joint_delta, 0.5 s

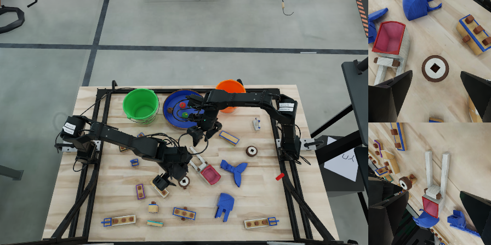R joints -20 116 87 -58 -38 28, 40 -56 104, -56 27 -78, 49 -66 -58, 77. L joints -8 104 68 -24 14 31, -111 37 84, -32 -42 -85, -73 68 -6, 72. Camera -297 9 1021, 43 1 -90, -1 -100 -2

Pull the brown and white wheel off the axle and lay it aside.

R500500500500500500501 L510510516468505460500
